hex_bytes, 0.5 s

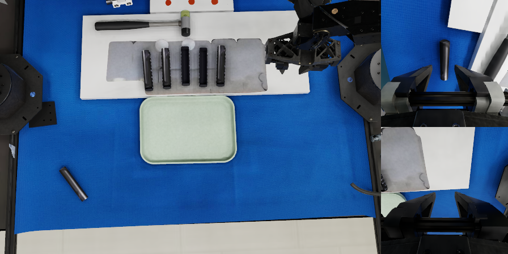R 235 830 298, 0 100 -4, 100 -1 -4, 36. L -177 891 525, 0 100 0, 18 0 -98, 41. Camera 925, 0 98 19, 100 0 0

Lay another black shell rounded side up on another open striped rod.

8008008008008008006F27F680589D80D7FE803568
